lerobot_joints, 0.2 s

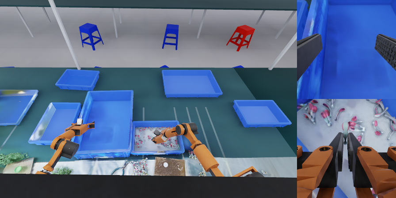R joints 125 -93 -115 -49 26 60 -36, 494 -52 70, 28 34 -90, 78 -62 1, 6. L joints -80 -89 104 -100 16 44 -21, 559 386 166, 75 0 -66, 0 -100 1, 73. Torso joints 160. Base. Camera 52 -2 971, 67 -1 -74, 1 -100 2
{"right_j1.pos": 124.8, "right_j2.pos": -92.7, "right_j3.pos": -114.6, "right_j4.pos": -49.2, "right_j5.pos": 26.5, "right_j6.pos": 60.3, "right_j7.pos": -36.2, "right_grip.pos": 8, "left_j1.pos": -80.3, "left_j2.pos": -89.2, "left_j3.pos": 104.2, "left_j4.pos": -100.4, "left_j5.pos": 16.3, "left_j6.pos": 44.2, "left_j7.pos": -20.8, "left_grip.pos": 100, "t1.pos": 159.7, "forward.pos": 0.0, "left.pos": 0.0, "turn_left.pos": 0.0}

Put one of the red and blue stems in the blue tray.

{"right_j1.pos": 125.6, "right_j2.pos": -93.9, "right_j3.pos": -115.0, "right_j4.pos": -42.5, "right_j5.pos": 27.5, "right_j6.pos": 55.1, "right_j7.pos": -38.3, "right_grip.pos": 0, "left_j1.pos": -80.3, "left_j2.pos": -89.2, "left_j3.pos": 104.2, "left_j4.pos": -100.4, "left_j5.pos": 16.3, "left_j6.pos": 44.2, "left_j7.pos": -20.8, "left_grip.pos": 100, "t1.pos": 159.7, "forward.pos": 0.0, "left.pos": 0.0, "turn_left.pos": 0.0}
